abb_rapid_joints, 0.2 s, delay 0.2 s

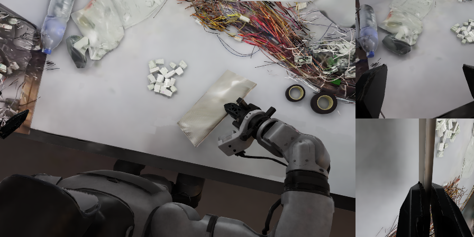R joints -84 -100 100 1 -18 -51 2, 247 -196 121, 32 59 -74, 40 62 67, 6. L joints 39 64 106 -37 -61 86 -57, 161 286 246, 77 -27 -58, -33 -94 0, 80. Camera 188 -175 713, 2 16 -99, 18 -97 -16
T_ROB_R: MoveAbsJ [-83.7,-99.6,100.1,1.4,-17.6,-51.2,1.9], vmax, fine, tool0;
T_ROB_R: g_MoveTo 5.9;
T_ROB_L: MoveAbsJ [39.0,64.2,105.7,-37.1,-61.2,85.7,-57.4], vmax, fine, tool0;
T_ROB_L: g_MoveTo 79.8;

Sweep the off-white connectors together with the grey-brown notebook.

T_ROB_R: MoveAbsJ [-81.9,-98.4,100.6,1.6,-19.3,-49.7,-1.3], vmax, fine, tool0;
T_ROB_R: g_MoveTo 0.0;
